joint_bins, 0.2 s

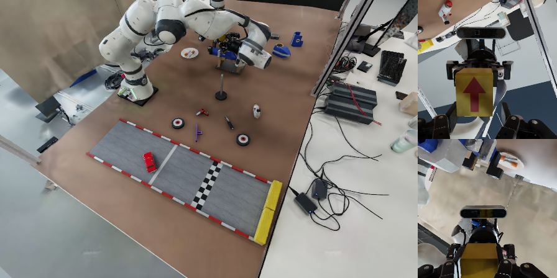R joints 6 51 24 -80 44 65 23, 356 -115 270, -94 34 -4, -29 -86 -42, 45. L joints -57 28 -26 -116 123 98 62, 339 -123 312, 94 -33 6, 28 87 40, 60. Camera 846 -1128 869, -28 48 -83, 87 49 -2

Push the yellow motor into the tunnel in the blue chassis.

128 128 128 128 128 128 128 15 127 128 129 128 128 129 128 174
